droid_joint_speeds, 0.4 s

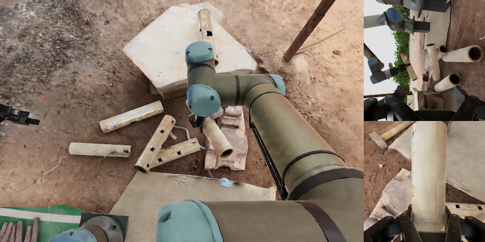R joints 95 -74 114 -109 -98 -22, 409 -102 42, -34 -17 -93, -48 88 2, 54. L joints 135 -35 70 -51 -132 80, 389 554 36, -4 -98 -21, 0 21 -98, 87. Camera 161 -45 796, 33 5 -94, 8 -100 -2

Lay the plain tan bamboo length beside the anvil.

[-0.64, -0.12, 0.24, -0.44, 0.01, -0.28, 0.84, 0.00, 0.00, 0.00, 0.00, 0.00, 0.00, 0.00]
